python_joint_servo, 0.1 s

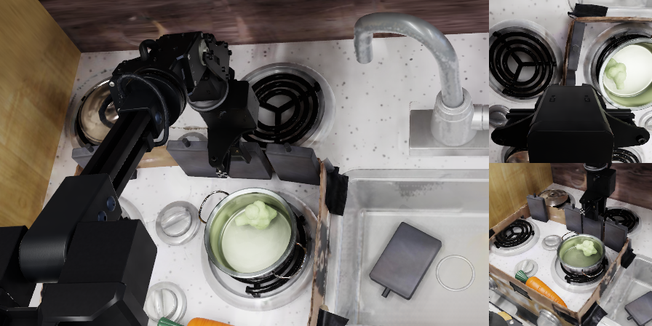R joints 2 15 16 2 57 91, 330 18 87, 1 1 -100, -100 0 -1, 24. Camera 9 -191 705, 41 28 -87, 9 -96 -26
arm.servo_j([0.038, 0.262, 0.279, 0.034, 1.003, 1.591])
arm.gripper.move(0.024)

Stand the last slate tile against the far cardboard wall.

arm.servo_j([-0.060, 0.254, 0.324, 0.033, 0.954, 1.397])
